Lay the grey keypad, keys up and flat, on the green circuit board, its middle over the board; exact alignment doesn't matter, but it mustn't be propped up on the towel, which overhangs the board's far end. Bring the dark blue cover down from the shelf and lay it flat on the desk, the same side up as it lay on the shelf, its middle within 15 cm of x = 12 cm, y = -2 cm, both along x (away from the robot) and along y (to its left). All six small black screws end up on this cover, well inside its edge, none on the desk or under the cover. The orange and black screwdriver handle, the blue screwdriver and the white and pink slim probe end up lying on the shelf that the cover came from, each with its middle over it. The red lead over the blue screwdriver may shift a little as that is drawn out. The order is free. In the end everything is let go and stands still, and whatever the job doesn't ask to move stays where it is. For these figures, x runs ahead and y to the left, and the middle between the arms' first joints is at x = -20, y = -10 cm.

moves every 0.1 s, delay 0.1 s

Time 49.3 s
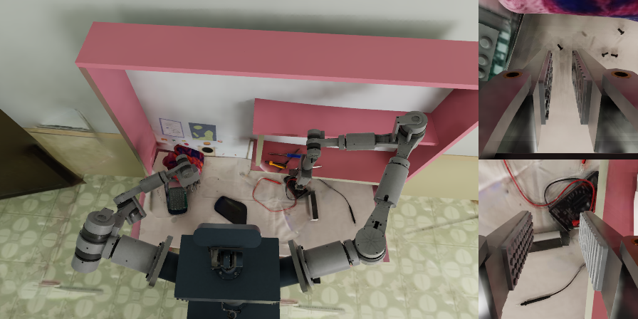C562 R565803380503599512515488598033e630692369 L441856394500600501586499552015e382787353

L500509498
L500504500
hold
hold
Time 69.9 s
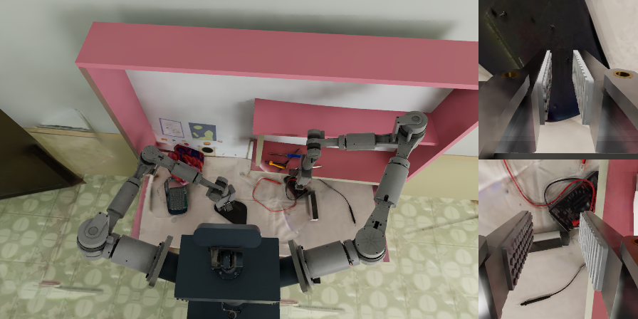C562 R565803380503599512515488598034e630692369 L478851371500600500409500459016e411742383

L447499540500517500500
L448499540500517501500
L449499540500516501500
L459503532500512500500
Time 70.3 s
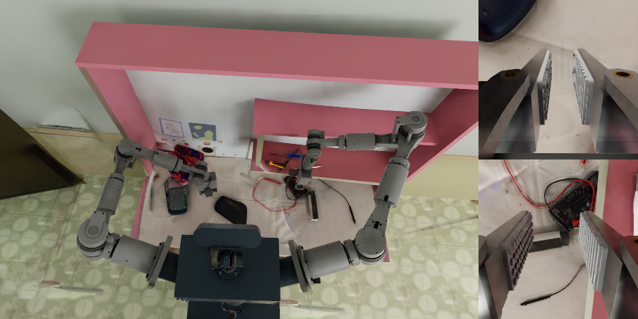C562 R565803380503599512515488598034e630692369 L459851386500600500401500483016e394738386

L468508525500509500500
L483515513500505500500
L494520506
L498513501
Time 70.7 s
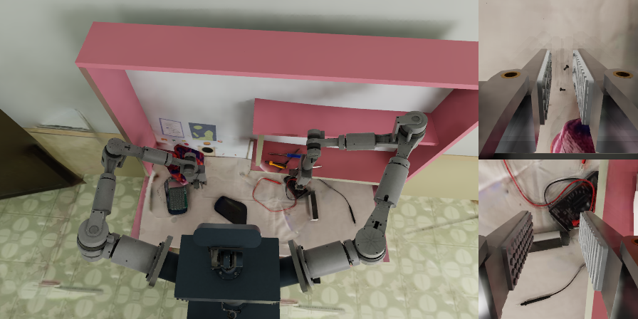C562 R565803380503599512515488598034e630692369 L449856396500600500400500494016e385737386

L499503500
hold
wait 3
L500502502500502500500
L500504504500504500500
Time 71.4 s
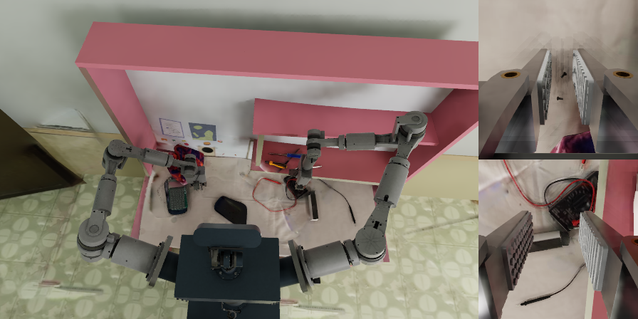C562 R565803380503599512515488598034e630692369 L448858396500600500400500494016e386739385

L500505503
L500506500
L500504500
hold
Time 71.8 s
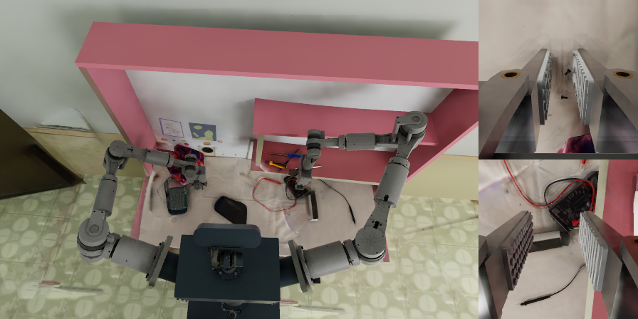C562 R565803380503599512515488598034e630692369 L449859397500600500400500498016e387740385

hold
hold
L499500499500500500485
L500500498500500500485
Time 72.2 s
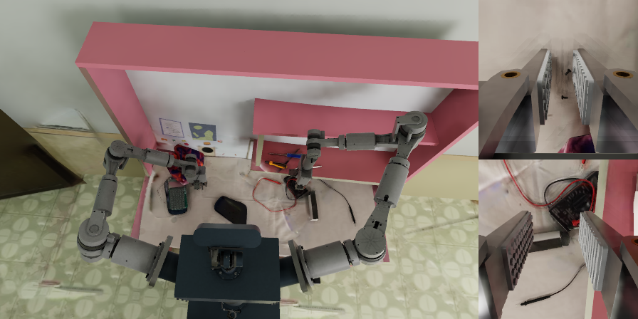C562 R565803380503599512515488598034e630692369 L449859397500600500400500498012e387740385

L500500499500500500492
hold
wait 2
L501491498
L503481497
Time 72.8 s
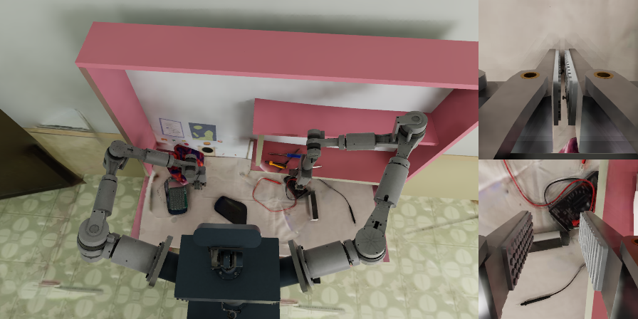C562 R565803380503599512515488598034e630692369 L449859396500600500400500498003e387739385

L514480493500497500498
L523483488500494500498
L536491478500491500498
L546497472500488500498
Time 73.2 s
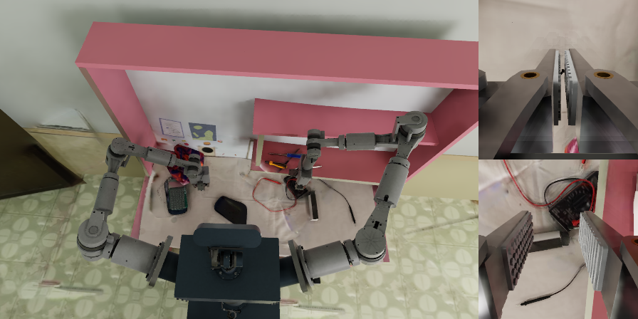C562 R565803380503599512515488598034e630692369 L455852392499600500401499490003e391737386

L552500467500487500498
L553500466500486500498
L553499466500487499498
L552499467500487499498
